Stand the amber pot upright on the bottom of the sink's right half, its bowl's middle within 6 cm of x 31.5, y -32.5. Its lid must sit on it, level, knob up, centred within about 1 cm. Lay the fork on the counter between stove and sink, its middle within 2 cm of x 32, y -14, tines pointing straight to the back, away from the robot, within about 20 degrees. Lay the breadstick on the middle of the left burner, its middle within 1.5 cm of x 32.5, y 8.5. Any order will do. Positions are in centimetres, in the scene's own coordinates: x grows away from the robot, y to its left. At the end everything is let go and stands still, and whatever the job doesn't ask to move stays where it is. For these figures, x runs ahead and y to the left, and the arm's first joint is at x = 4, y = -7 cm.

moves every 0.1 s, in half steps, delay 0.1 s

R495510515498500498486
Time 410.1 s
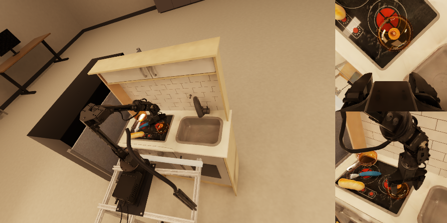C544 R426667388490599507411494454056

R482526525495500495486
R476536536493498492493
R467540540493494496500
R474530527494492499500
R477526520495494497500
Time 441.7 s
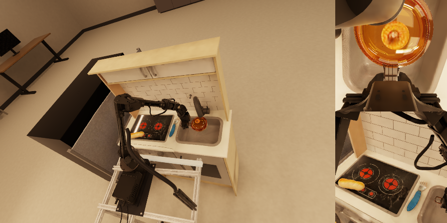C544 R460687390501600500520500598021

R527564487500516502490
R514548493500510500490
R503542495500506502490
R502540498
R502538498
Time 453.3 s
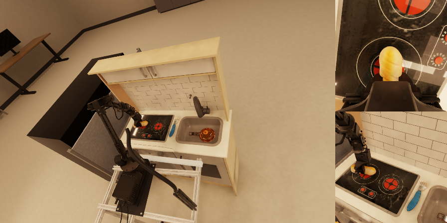C544 R383689416500600500503500600024

R501512504
R499508506
R499506506
R501504506
R501504506
R499504506
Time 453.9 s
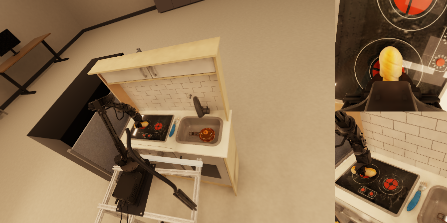C544 R383690416500600500503500600024

R499504504
hold
hold
hold
hold
R502500500500500500525
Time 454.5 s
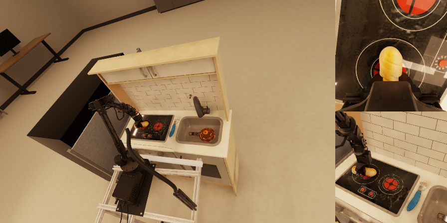C544 R383690417500600501503499600024

R502500500498498500525
R500500500500498500514
hold
hold
hold
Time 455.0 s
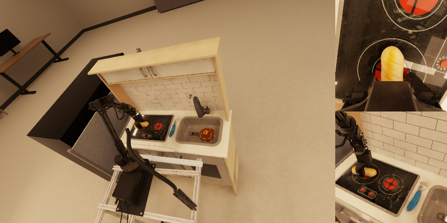C544 R383690417500600501502499600047

hold
R500480498
R500460498
R498446498
R496432499
R494432491
R492434482
R491446474
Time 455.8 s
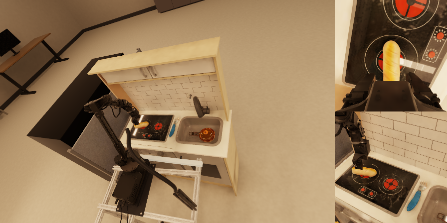C544 R383676416500600501502499600047

R489456473
R494474482
R495488493
R497494495
R497496495
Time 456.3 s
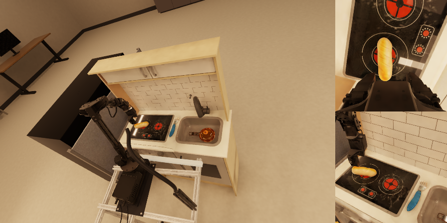C544 R383671413499600502503498600047

R499496496
R499496496
R498498498
hold
hold
hold
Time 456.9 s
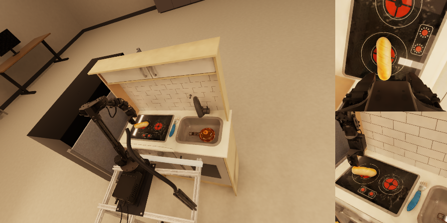C544 R383671412500600502503498600047

hold
hold
hold
hold
hold
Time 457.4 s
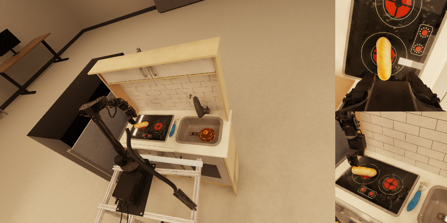C544 R383671412500600502503498600047

hold
hold
hold
hold
hold
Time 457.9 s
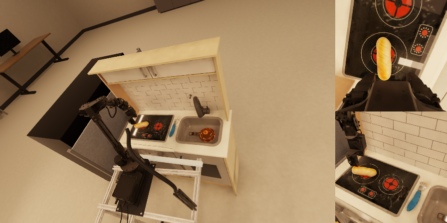C544 R383671412500600502503498600047

done
